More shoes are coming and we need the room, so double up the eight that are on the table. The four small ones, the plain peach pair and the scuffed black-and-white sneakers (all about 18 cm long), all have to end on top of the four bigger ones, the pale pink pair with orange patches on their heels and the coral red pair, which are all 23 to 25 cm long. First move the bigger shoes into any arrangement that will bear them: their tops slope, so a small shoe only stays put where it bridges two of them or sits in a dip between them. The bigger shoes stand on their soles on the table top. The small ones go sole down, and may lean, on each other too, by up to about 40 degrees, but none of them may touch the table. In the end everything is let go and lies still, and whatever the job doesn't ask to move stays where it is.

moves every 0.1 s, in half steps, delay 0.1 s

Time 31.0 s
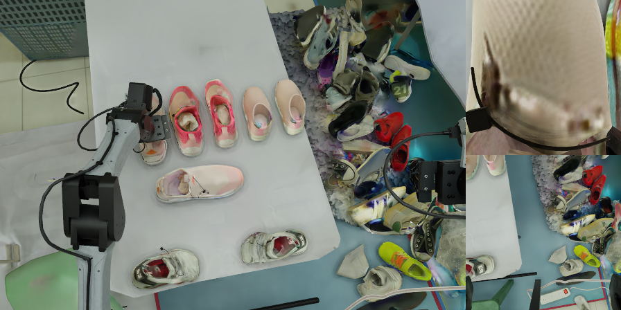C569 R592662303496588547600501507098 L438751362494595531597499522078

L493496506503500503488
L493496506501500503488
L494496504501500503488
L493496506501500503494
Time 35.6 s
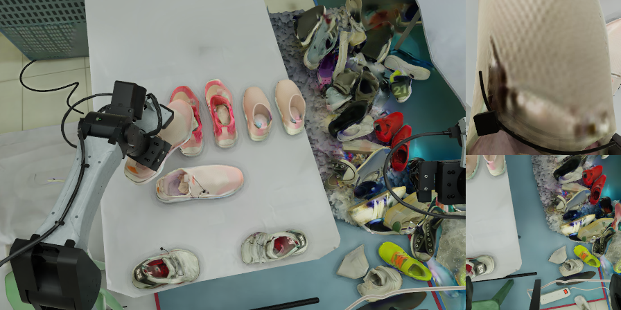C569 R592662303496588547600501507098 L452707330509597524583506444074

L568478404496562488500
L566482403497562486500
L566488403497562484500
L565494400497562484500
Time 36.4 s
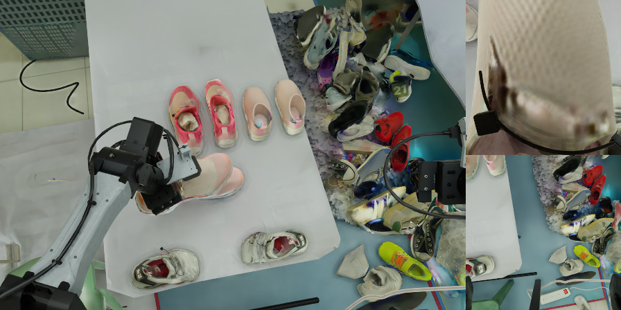C569 R592662303496588547600501507098 L464711307522597511541501409074

L551550425498542482500
L543556437498532482500
L537560448497524484500
L532562454497518484500
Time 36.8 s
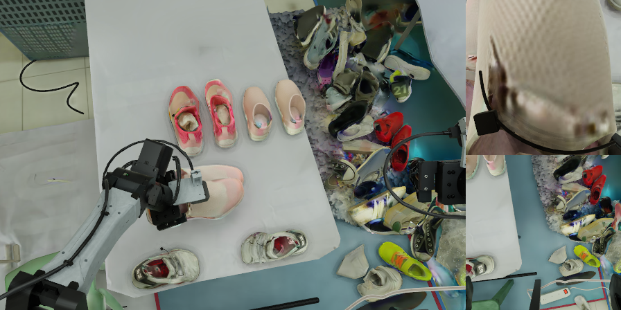C569 R592662303496588547600501507098 L468723302526596510527502404074

L529548455492516486500
L527548457490512488500
L525550460490510488500
L524552458487508489500
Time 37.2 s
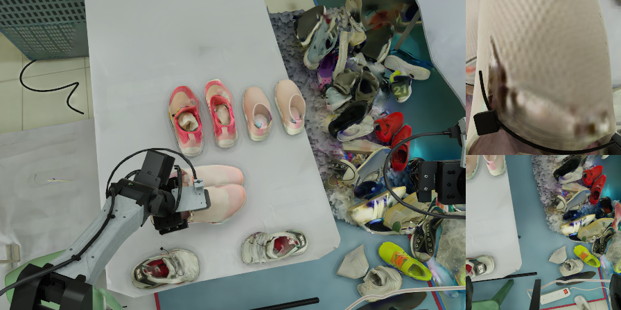C569 R592662303496588547600501507098 L469730302528595512523505403074

L523546455485508488500
L522540457487506489500
L522534459486506491500
L521532461488506491500
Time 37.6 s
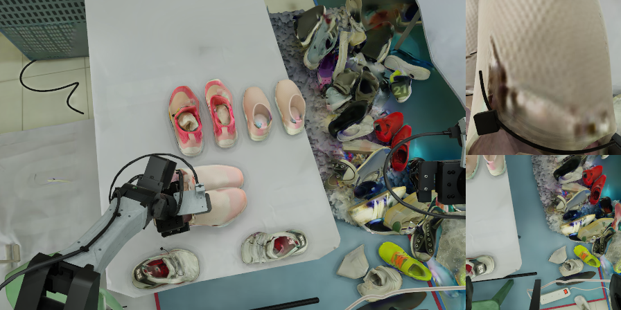C569 R592662303496588547600501507098 L469735301529595511522504403074

L518530462488504491500
L518530464488504491500
L518528464488504491500
L518524464488504491500
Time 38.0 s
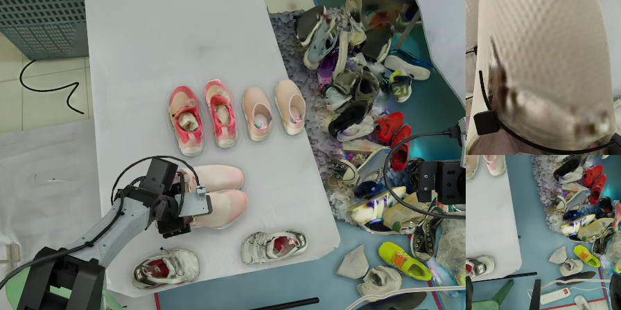C569 R592662303496588547600501507098 L469738301529595510522503402074

L516518463490504492500
L515514465490504492500
L515512465490504492500
L515512465490504492500
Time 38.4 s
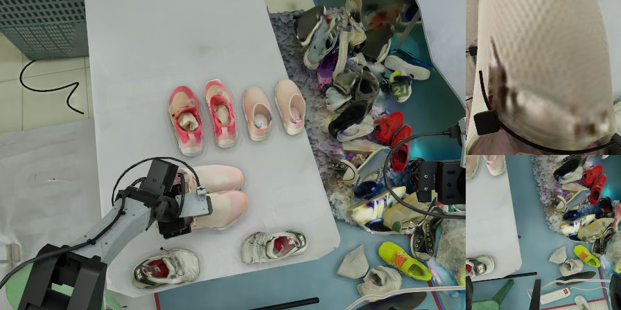C569 R592662303496588547600501507098 L469739300530595510522503402074

L515512465490504492500
L515512465489504494500
L515510465489504494500
L515510465489504494500
L515510465490504492500
L515510465490504492500
L515510465490504492500
L515510465490504492500
L515510465490504492500
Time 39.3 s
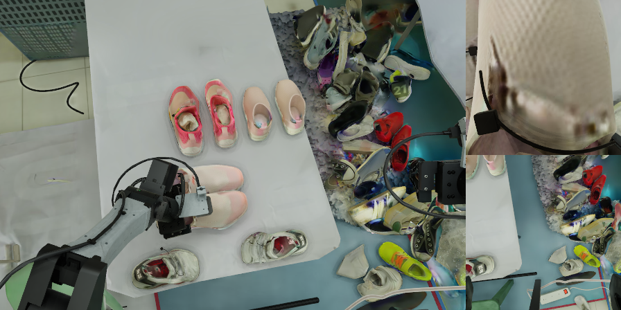C569 R592662303496588547600501507098 L469740300530595510522503402074

L518506470490504492500
L518500481494502493500
L511498489496502494500
L507498492
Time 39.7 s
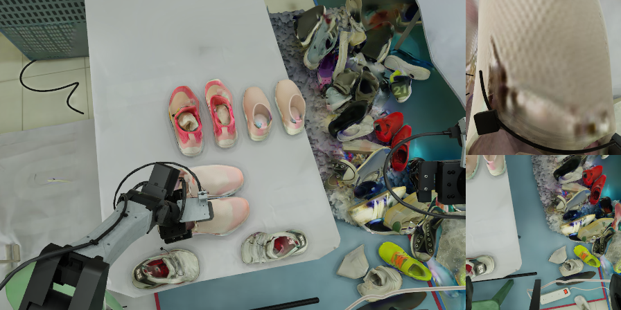C569 R592662303496588547600501507098 L471741297531595507520500402074

L505498491
L505498493
L505498493
L503498493
L503498493
L503498493
L503498493
L503498493
L502500494
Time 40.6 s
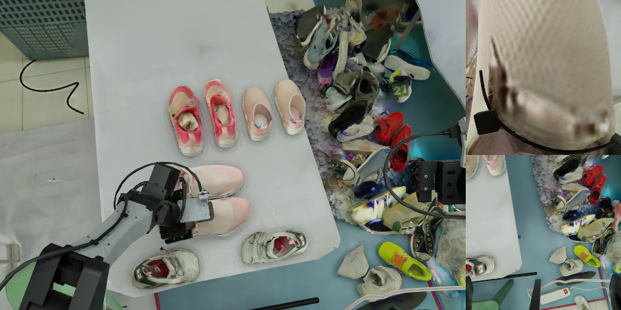C569 R592662303496588547600501507098 L471741297532594506520500402074

L502500494
L501500496
hold
hold
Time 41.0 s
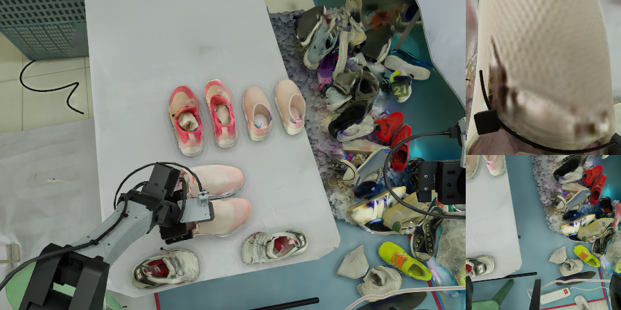C569 R592662303496588547600501507098 L471741297533594506520499402074

L498506493
L496510492
L496512492
L498512499
L499514504
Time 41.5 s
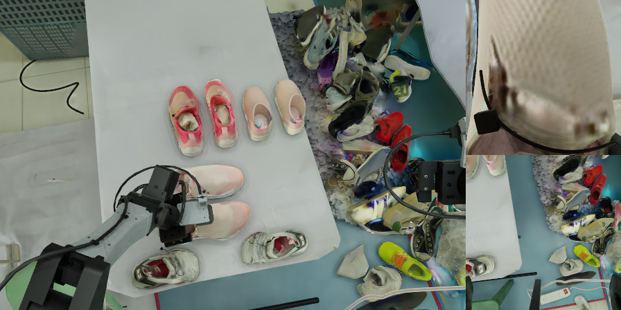C569 R592662303496588547600501507098 L471742295533594504520498402074

L499514502
L499518502
L499520502
L499518504
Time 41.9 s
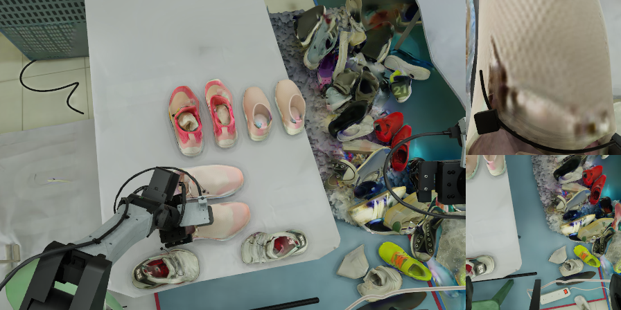C569 R592662303496588547600501507098 L471744295533594505520498402074

L499518502
L499520504
L499518502
L499520502
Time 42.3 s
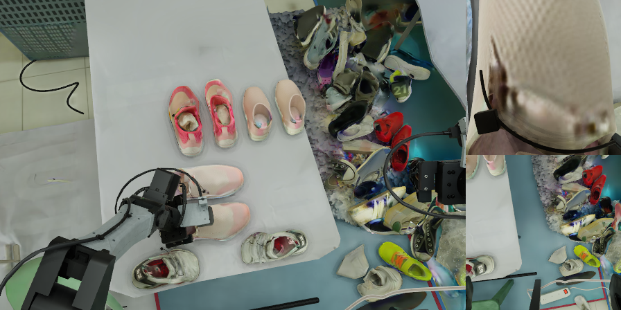C569 R592662303496588547600501507098 L471747295533594505520498402074

L499520502
L499518504
L499518502
L499520504
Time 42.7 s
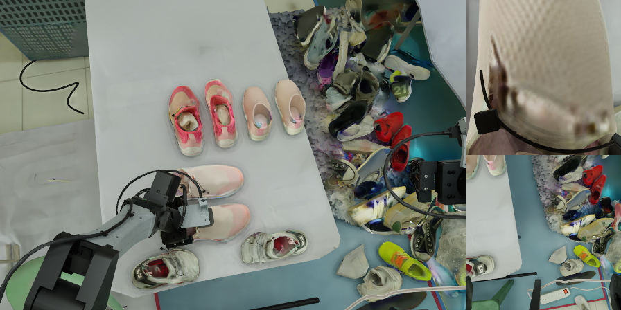C569 R592662303496588547600501507098 L471749295533594505520498402074

L499518502
L497518501
L499520502
L499520504
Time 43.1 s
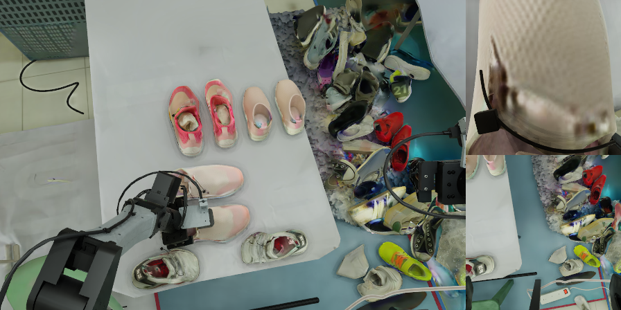C569 R592662303496588547600501507098 L471751295533594505520498402074

L500500500
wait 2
L498498499
L498496499
L498494499
L496492499
L496494499
L497494501500500500517
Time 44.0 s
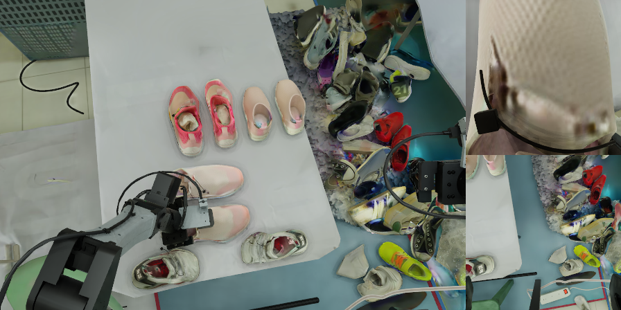C569 R592662303496588547600501507098 L471751295533594505520498402074

L497494501502500501517
L497494503502500501510
L496494505
L496494505
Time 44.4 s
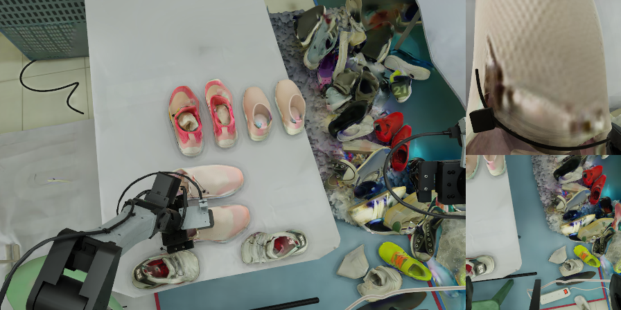C569 R592662303496588547600501507098 L471750294534594504520497402090

L496494505
L482454504
L466416500
L464380512511500500500
L468364529518500498500
L463382514518502498500
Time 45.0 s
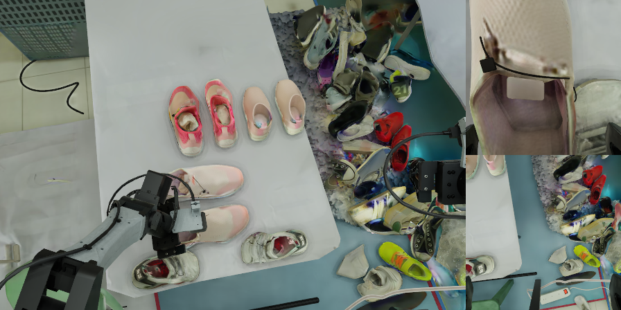C569 R592662303496588547600501507098 L466737289532595499520492402090

L452404491516502502500
L443440470513502505500
L440468456512502507500
L439492445505502510500
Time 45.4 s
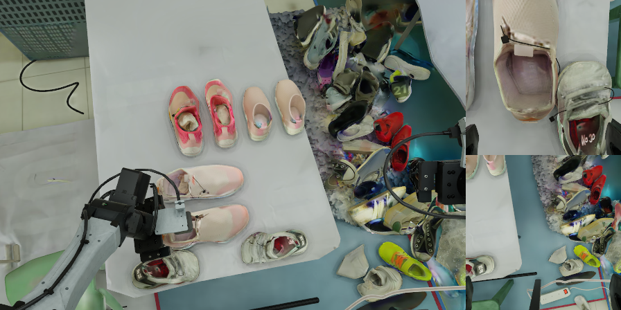C569 R592662303496588547600501507098 L459725284533594504521497402090

L436502442502504511506
L437506447504504512506
L438508449506504513500
L451506465504504512500
